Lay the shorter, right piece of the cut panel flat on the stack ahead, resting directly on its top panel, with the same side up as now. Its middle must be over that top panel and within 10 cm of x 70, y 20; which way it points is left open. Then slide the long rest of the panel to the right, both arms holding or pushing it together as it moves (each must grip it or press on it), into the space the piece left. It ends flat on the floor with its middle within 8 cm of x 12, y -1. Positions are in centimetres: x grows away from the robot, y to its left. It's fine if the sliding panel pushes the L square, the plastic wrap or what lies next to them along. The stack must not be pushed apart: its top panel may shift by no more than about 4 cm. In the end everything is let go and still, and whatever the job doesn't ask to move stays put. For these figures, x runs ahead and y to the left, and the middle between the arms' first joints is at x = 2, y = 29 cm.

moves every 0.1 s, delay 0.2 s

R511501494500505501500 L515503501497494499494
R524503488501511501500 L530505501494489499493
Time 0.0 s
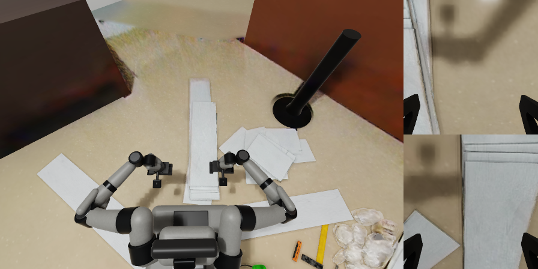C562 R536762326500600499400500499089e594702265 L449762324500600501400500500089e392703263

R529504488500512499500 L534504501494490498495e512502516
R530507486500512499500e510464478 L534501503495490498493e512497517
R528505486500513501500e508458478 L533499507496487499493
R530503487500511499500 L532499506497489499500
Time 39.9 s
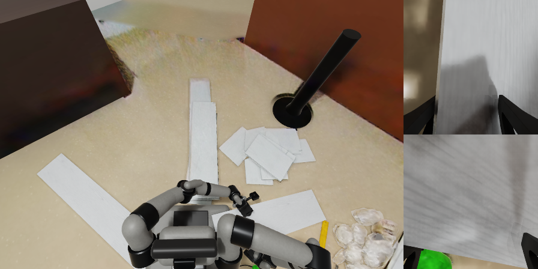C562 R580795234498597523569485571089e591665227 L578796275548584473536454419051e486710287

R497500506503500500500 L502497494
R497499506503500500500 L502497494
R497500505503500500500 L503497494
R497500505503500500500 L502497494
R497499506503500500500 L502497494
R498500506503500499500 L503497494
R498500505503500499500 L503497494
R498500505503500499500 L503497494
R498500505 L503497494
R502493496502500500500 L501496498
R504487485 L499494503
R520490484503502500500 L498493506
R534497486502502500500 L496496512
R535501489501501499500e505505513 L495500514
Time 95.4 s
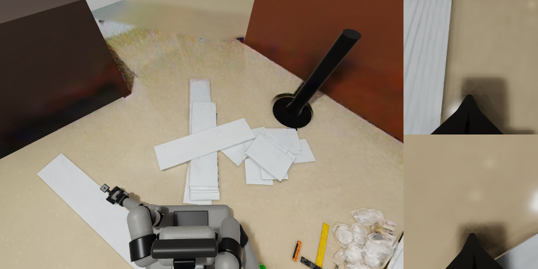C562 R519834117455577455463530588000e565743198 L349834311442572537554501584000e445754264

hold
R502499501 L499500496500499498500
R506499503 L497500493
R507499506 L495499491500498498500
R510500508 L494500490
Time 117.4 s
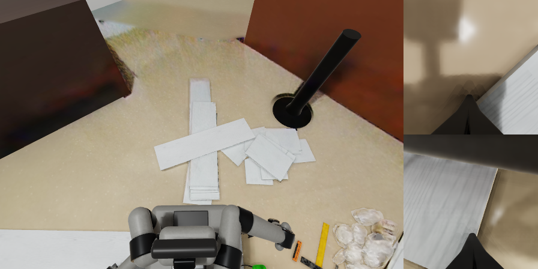C562 R564832246429564470471511595000e594722242 L385835195478598500430485570000e450758243

R495501524504511501500 L505502514
R498500520503510501500 L505503514
R499500521503510501500 L505503514
R499500520503510501500 L505503515e499495515
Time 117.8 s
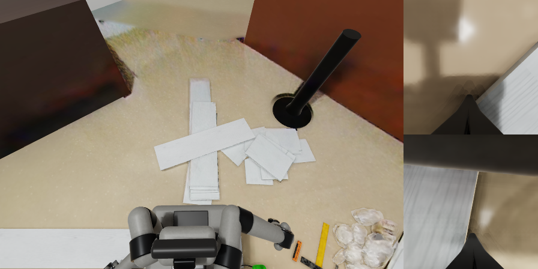C562 R563832254425564483484507598000e594723242 L385834199478598499430485570000e450758246

R497500521504510501500 L505503516e498495516
R498500520504510500500 L502502517
R497500521503509500500 L502502517
R496499521503508501500 L503502517
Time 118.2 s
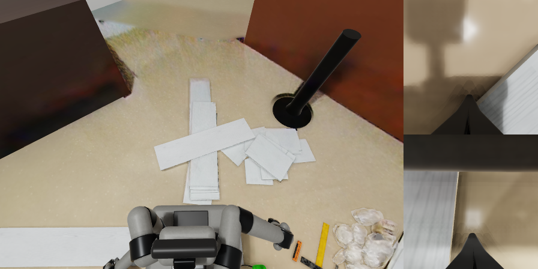C562 R563833262424564495496503600000e593724242 L387835202479598498430487570000e450756250

R496498521502505501500 L504503516
R495498521502503501500 L503503515
R497498517 L503502512
R497498515 L504502510
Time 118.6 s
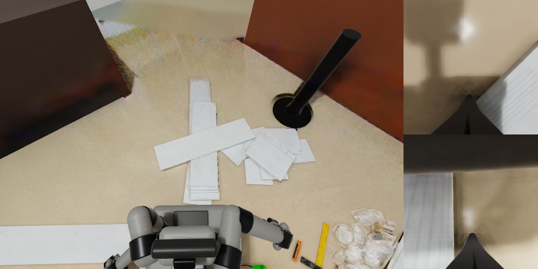C562 R562833268423564503505501600000e593724242 L386834206478598499430485570000e451755253

R498499512 L504502509
R498498513 L503502509
R499498512 L503502509
R500499509 L503502508
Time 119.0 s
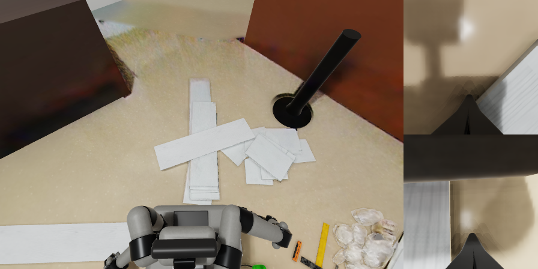C562 R560833272423564504505500600000e593725243 L386834209478598499430485570000e451755255

R499498509 L504502508
R500498510 L504503508
R500498509 L504503508
R500498507 L504503506
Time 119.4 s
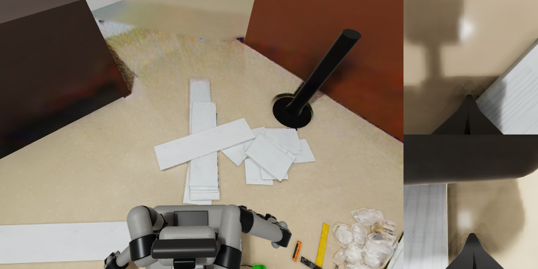C562 R560833274423564504505500600000e593725244 L386834210478598499430485570000e451754255

R500499505 L504502505e497497506
R500499504 L504502506e497497506
R500499504 L502502506
R501498504 L501502505
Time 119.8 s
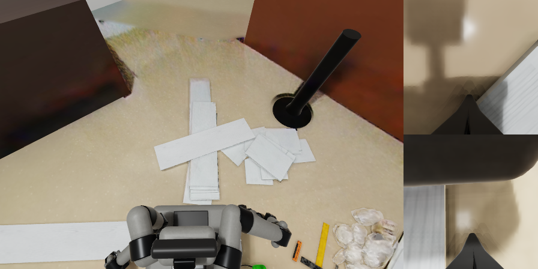C562 R560832275423564504505500600000e592725244 L387835210479598498430486570000e451754256

R501498504 L501502504
R500499503 L502502503
L501501503
L501501502
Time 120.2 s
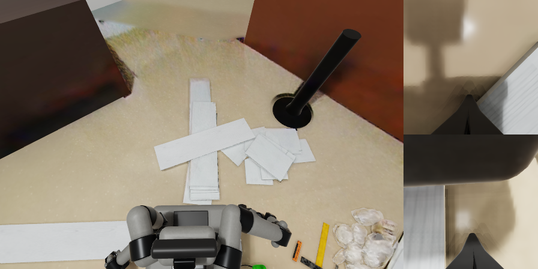C562 R560832276423564504506500600000e592725245 L387835211479598499430486570000e451754257

L501501502
hold
hold
hold
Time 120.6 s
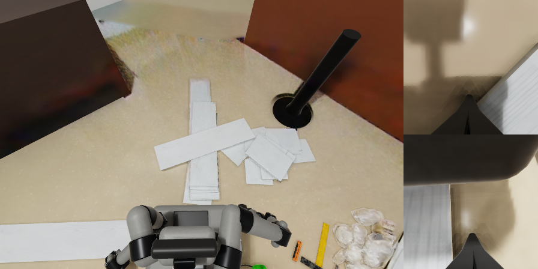C562 R560832276423564505506500600000e593724245 L387835212479598500430485570000e451754257

R501493500 L500486500499502502500
R501486500 L500473500497504503500
R501482500 L490467502495507506500
R504483501 L481469503493509507500
R502489500 L485481502495507505500
R502491498 L482493500494506505500
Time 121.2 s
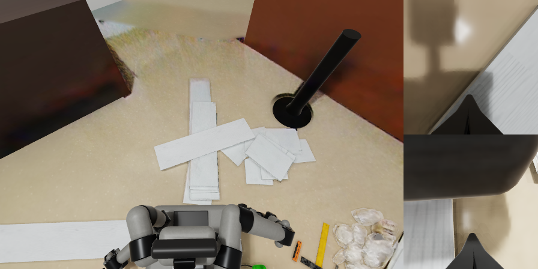C562 R559827277423563505506500600000e595720245 L385826214474597500435483574000e455753259

R501490495500501500500 L475500503493507505500
R500487494 L465499508492509507500
R502492497 L477497501494505505500
R502496493500502500500 L475495497494505506500e494501498
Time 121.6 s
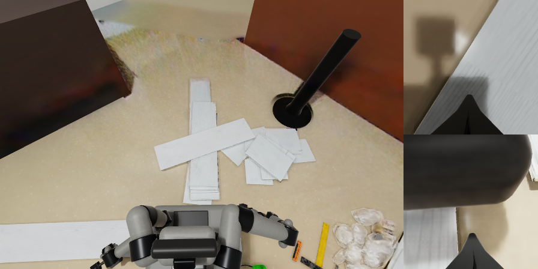C562 R559823276423563505506500600000e596715245 L377824220468595498445483582000e456753260

R501498487500503501500 L469496500492507507500
R499497479499503501500 L459495509492509509500
R498498483 L472495504495506507500
R498500484499501501500 L476496498494505506500
